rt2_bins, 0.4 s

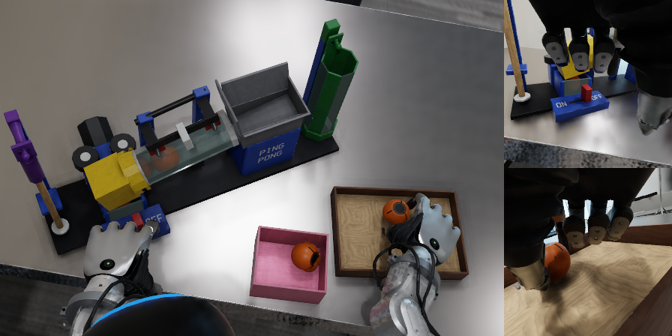R 241 -391 23, 68 17 -71, -35 93 -12, 37, tips 9 -78 139, 10 -131 137, 15 -88 86, 26 -93 78, 38 -100 70. L 269 -23 79, -4 -42 -91, 96 -25 7, 64, tips -3 65 132, -2 152 131, 11 95 81, 26 99 78, 41 103 69. Camera 2 12 865, 40 -24 -89, -34 -94 9

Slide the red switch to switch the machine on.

0 126 145 168 129 128 151 255 128 128 128 128 128 128 128 128 128 128 128 128 128 128 128 152 126 105 130 127 130 70 128 128 128 128 128 128 128 128 128 128 128 128 128 128 128
